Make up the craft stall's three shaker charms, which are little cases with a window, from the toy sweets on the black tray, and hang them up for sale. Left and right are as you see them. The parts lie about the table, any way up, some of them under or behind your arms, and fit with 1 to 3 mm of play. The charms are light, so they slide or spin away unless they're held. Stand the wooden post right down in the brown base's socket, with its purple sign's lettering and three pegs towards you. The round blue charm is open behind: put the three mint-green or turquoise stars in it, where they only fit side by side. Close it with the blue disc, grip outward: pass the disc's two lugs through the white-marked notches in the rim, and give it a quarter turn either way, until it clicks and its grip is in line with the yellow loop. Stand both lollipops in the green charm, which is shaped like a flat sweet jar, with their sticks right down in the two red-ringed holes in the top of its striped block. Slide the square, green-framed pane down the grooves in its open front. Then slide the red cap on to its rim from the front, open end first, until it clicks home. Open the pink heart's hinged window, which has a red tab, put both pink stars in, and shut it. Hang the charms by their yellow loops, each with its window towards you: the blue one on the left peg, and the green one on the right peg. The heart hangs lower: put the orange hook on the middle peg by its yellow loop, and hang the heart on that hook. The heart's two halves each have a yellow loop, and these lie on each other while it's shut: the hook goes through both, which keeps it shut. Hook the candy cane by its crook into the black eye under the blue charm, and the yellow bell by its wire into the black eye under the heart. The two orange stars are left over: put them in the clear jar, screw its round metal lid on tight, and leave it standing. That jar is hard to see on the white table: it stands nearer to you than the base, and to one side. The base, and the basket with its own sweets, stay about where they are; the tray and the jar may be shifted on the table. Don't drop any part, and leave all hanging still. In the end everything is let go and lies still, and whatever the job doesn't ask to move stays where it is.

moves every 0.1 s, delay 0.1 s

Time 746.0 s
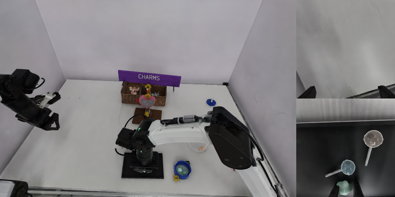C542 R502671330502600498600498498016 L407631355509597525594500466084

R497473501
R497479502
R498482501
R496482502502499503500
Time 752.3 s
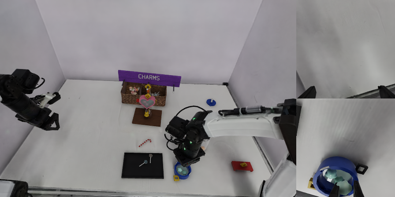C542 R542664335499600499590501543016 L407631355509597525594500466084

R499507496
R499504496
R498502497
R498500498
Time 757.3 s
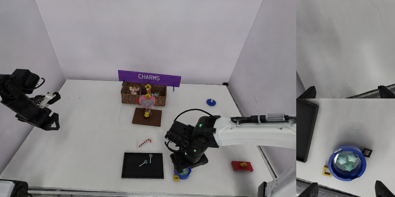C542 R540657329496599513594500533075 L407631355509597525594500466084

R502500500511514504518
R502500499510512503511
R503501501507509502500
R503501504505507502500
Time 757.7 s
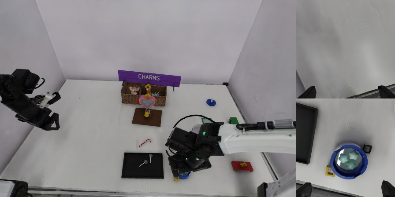C542 R539656328495598520596500526093 L407631355509597525594500466084

R505504504503506501500
R505504503502504500500
R505504502502503500500
R504502502
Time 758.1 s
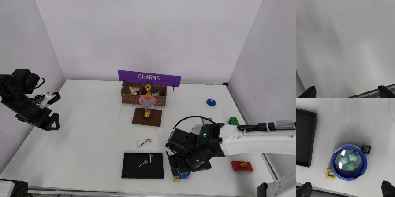C542 R540657328495597523598500522093 L407631355509597525594500466084

R502501502
hold
hold
hold
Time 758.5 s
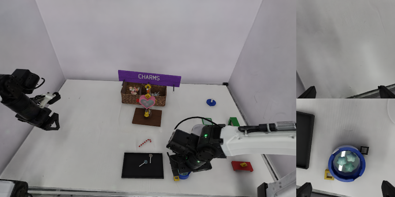C542 R540657329495597524598500521093 L407631355509597525594500466084

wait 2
R502509503500501499500
R504518507500503499500
R503522508
R502523508
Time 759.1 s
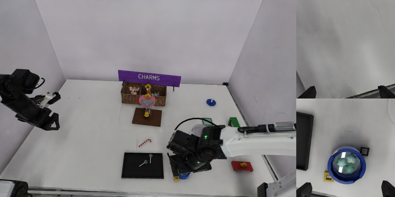C542 R541659329494597524598500520093 L407631355509597525594500466084

R499521507
R498520506
R498519505
R498518505
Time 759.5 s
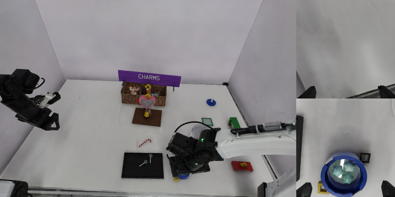C542 R541665331495597525598500518093 L407631355509597525594500466084

R498515504
R498514504
R499514503
R499515503
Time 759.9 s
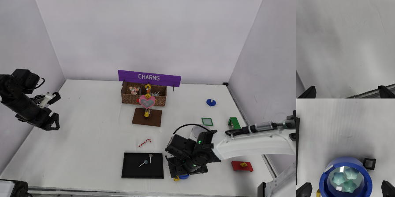C542 R540668331494597525598501518093 L407631355509597525594500466084

R500514502
R500510502
R501507502
R502506501
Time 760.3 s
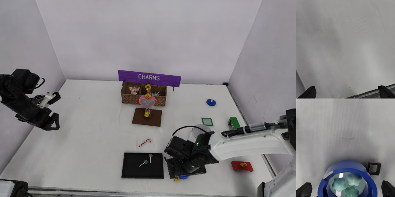C542 R539670332494597525598501518093 L407631355509597525594500466084

R502506501
R503506500
R503505500
R502503500
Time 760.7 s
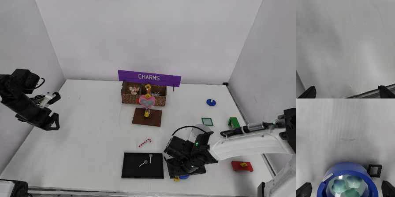C542 R540671332495597525598500518093 L407631355509597525594500466084

hold
hold
hold
hold
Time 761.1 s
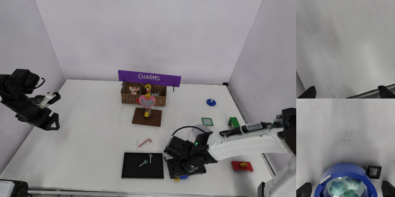C542 R540671332496597524598500519093 L407631355509597525594500466084

R500500500499500500463
R500500500499500500463
R500500500499500500476
R499500499499500501489
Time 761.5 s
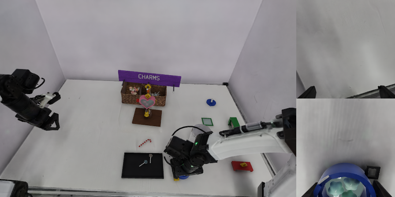C542 R540671332496597524598499519068 L407631355509597525594500466084

R499500499499500501488
R499500499499500501488
R499490499
R499480499
R499470499
R498461500
R494464502501500503490
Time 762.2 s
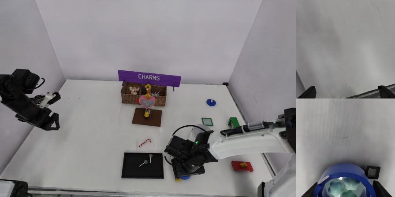C542 R541668332498597523598497518068 L407631355509597525594500466084

R494474501
R497485499
R497489499
R495488500
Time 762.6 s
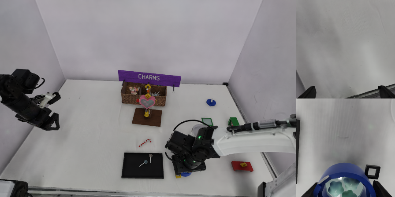C542 R541664332498597523598498518068 L407631355509597525594500466084

R494488501501500503490
R493489501501500503490
R494491501501500503490
R496495501
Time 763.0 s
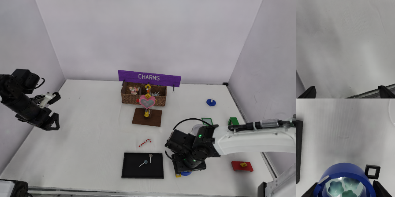C542 R540662332497597524598499518068 L407631355509597525594500466084

R499498500
hold
hold
hold
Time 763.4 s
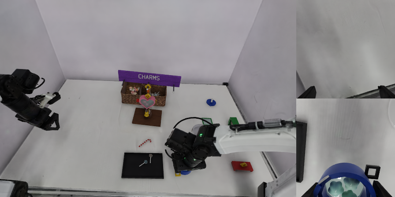C542 R540661332496597524598499518068 L407631355509597525594500466084

hold
R501496486499499501490 L513498501503502496500
R503491471499497501490 L526497502506504492500
R506488459499496501490 L538496503509506489500
R509494465499497499490 L533496502508505489500
R523492474498498496490 L536495503509504488500
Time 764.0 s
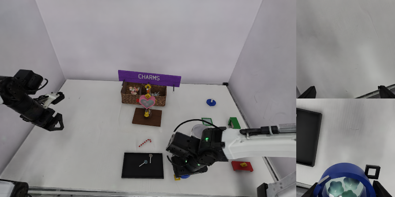C542 R538655324489596525597505525068 L414630355516595529592497460084

R532488483498498495490 L538494505510504486500
R536482485498496495490 L543495505510505485500
R539479496499495496490 L545493506511506484500
R540483507499493494490 L545492508511505483500
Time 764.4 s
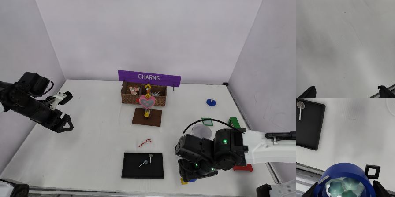C542 R543648321486596525596507526068 L423630356525591534589492455084

R540485516500492493490 L546491508512505483500
R530492512499493493490 L535492507510503486500
R524490515500491494490 L535490508510503486500
R521487520500490496490 L538489509511504485500
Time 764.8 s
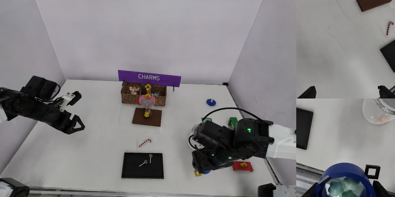C542 R554641325488596526596505529068 L435629357538583540585486449084

R523483528501490497490 L544489508512506483500
R523481533502490498490 L548488507513506482500
R520482533502488498490 L548485508513506481500
R518485534502487498490 L549482509514506481500
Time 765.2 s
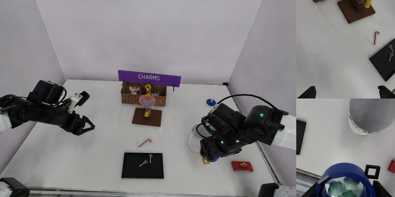C542 R562634336487595528595504530068 L447629357550575543579481442084

R514488536501488498490 L550481510515506480500
R509491539499490498490 L552482510515506480500
R504495537498491499490 L549484509513506481500
R501494534498494500490 L550484510513506481500
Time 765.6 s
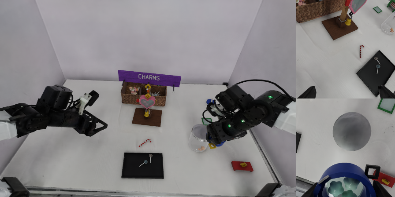C542 R567629348487595529594502534068 L460627358563561547571477434084

R500492530497496502490 L551482510514506480500
R498490527498498503490 L547482509514506481500
R496489523496501505490 L548481508515506480500
R495489518494504506490 L548479509515506479500
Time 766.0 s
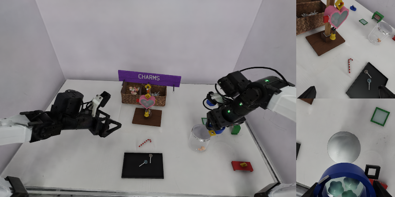C542 R568625357485594530594505533068 L474626360574548547563475427084

R494490514493505506490 L545479507515506480500
R492490510491509507490 L546478506515506479500
R490491506489512508490 L547475505516507478500
R490492504489513508490 L543474504515506479500
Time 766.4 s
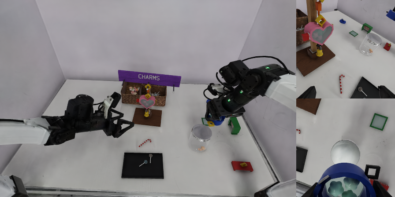C542 R566619361481595527596511527068 L487626362583533546554475420084

R490492504488515509490 L544473503515507479500
R490493503488516509490 L546467503516507477500
R491495503488515509490 L544463504516507477500
R490496503488516509490 L548459503517508476500
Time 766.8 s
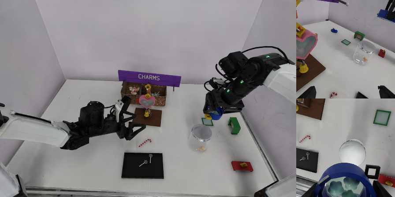C542 R563613363477595523597520513068 L499629363588521543547476415084

R489498504487517510490 L548455503518508474500
R489499504488515509490 L544455501518508475500
R489500505488516510490 L545459499517508476500
R489501505488516510490 L544460498517509476500
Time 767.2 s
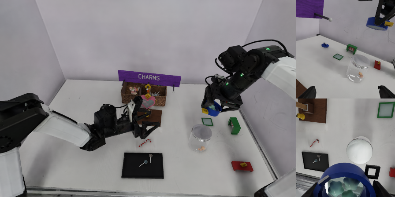C542 R561611364473594519596528497068 L513626365593502538537480410084

R489502506488515510490 L541461498516508477500
R488503507488516510490 L541464496516509477500
R487505507488516510490 L539468495516509478500
R488505506489515510490 L537468495515508479500
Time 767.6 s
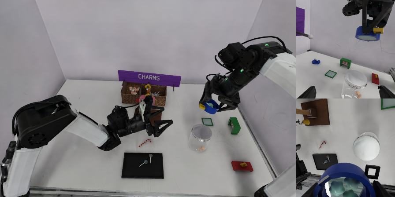C542 R559609365468593515592535481068 L527621367594483530528486405084

R489506507490514509490 L533471493513508481500
R490506507491513508490 L526474492512507484500
R490506508492511508490 L522475493511506485500
R490506508493509507490 L518479493509505487500
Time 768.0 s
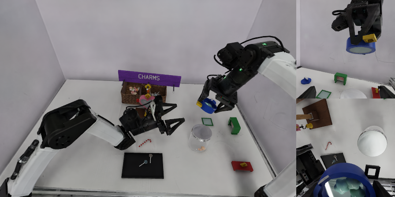C542 R557609365464592513586538467068 L537618367592468522520492402084

R491506508494507506490 L514483494507504489500
R492506509495506505490 L512485493506504491500
R492506509496505505490 L510486493506504491500
R493506509497504504490 L507487493505503493500
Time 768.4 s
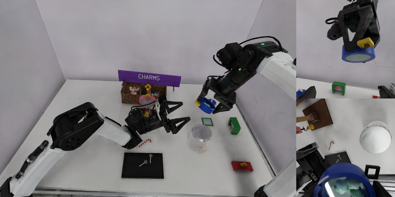C542 R556609365462592511583539460068 L541616367591462517517496402084

R492506510496507506490 L503489494503502494500
R489507512494510508490 L501490493502502495500
R487508513492513510490 L501489494502502495500
R489509512493510508490 L501490494502502495500
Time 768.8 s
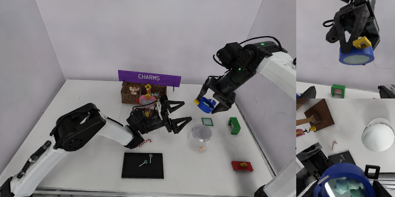C542 R555609366459590512578541453068 L542616367591461516516497401084

R491510510495507506490 L501490494502501495500
R493510508496503504490 L501491495502501496500
R494510507497502503490 L500494496501501497500
R495510506497501503490 L500497499
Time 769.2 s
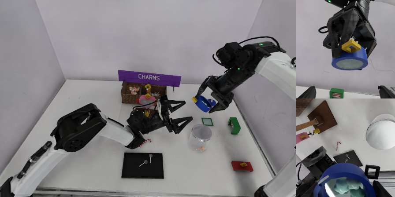C542 R554609367457589512574543448068 L543613365589457514515498401084

R495510506497501503490
R496510505497500502490 L500502502
R498509503 L500502502
R499506501 L500501502
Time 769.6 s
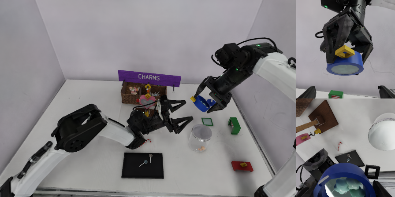C542 R552611368455589510573543447068 L542613365589456514515498401084

hold
hold
hold
hold
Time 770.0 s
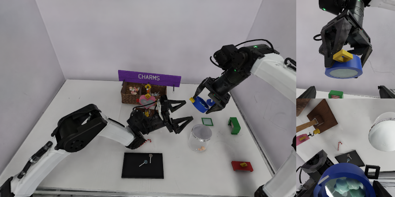C542 R552612368454589510572543446068 L543613365589456514515498401084

hold
L509496504
L517493506499499502500
L519493507
L520498505498499504500
L519504503497499504500
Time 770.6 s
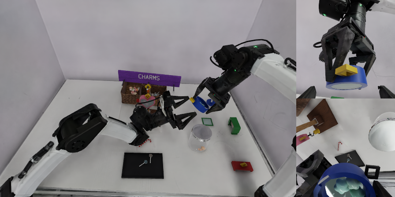C542 R552612368454589510572543446068 L546608367588454513515499401084

L519507502497499505500
L517507502497499504500
L514505503498498504500
L513503503498498503500
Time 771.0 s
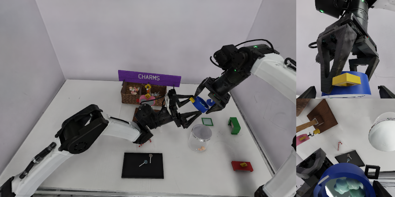C542 R552612368454589510572543446068 L550608367589456513514498401084

L512503503498498503500
L512503502498498503500
L511504501498498503500
L509505501499498502500
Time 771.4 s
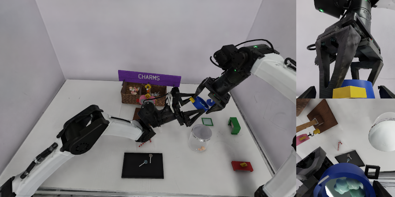C542 R552612368454589510573543446068 L553606368589456513514498401084

L507506501499498502500
L505507501499498502500
L504507501499498502500
L503505500
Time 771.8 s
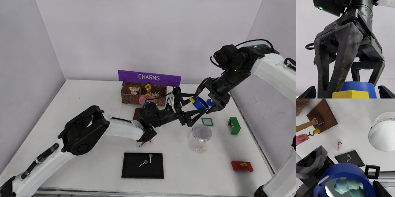C542 R552612368455589509573543446068 L554607369589457513514497401084

L503504500
L503504500
L502504500
L501502500
